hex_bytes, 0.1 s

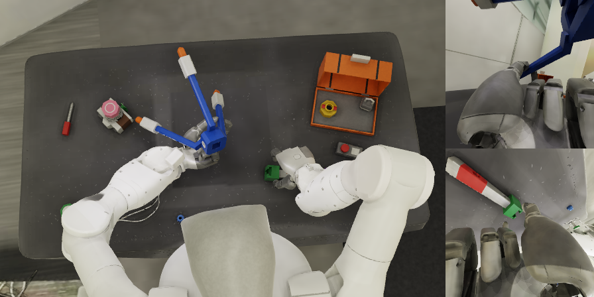R 157 1471 303, -15 99 -4, -1 -4 -100, 55, tips -54 -65 199, -51 -129 198, -23 -77 97, -4 -81 91, 15 -88 82. L -6 1383 427, 48 -71 51, 87 46 -19, 15, tips -41 85 194, -40 108 193, -21 75 100, -1 76 94, 18 83 84. Camera 1538, 0 97 24, 100 0 0

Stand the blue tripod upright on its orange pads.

80080080080080080066780080080080080080080080080080080080080080080080782081086E76976EFFF800800800800800800800800800800800800800800800
